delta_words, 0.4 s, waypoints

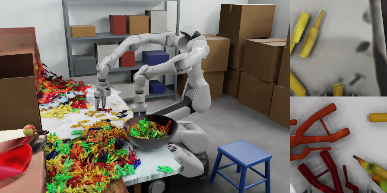R -353 816 1964, -13 99 11, -68 0 -73, 55. L -40 817 1667, -1 100 5, 97 -1 24, 20. Camera 833, 0 34 94, 100 0 0

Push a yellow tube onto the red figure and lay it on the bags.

R right 0 close 7 L up 1 near 1 tipaway 0 close 7
